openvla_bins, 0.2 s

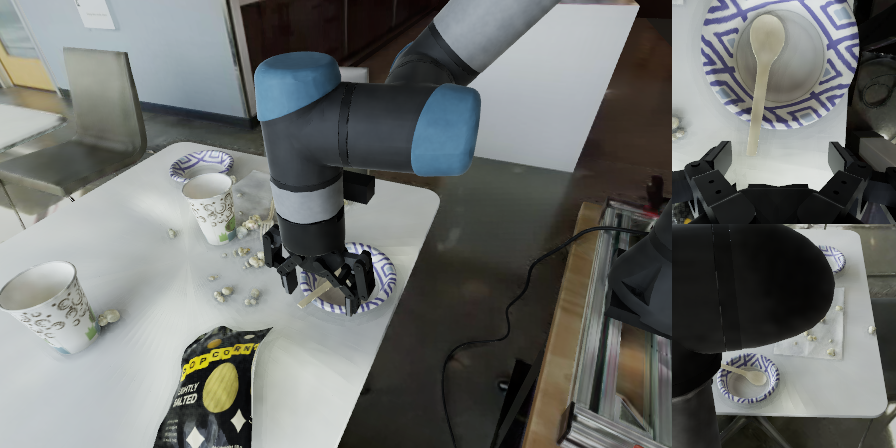R -21 99 506, 5 79 62, 89 24 -38, 85. Camera 457, -4 -79 -62

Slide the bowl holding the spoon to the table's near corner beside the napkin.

129 132 133 128 128 128 255
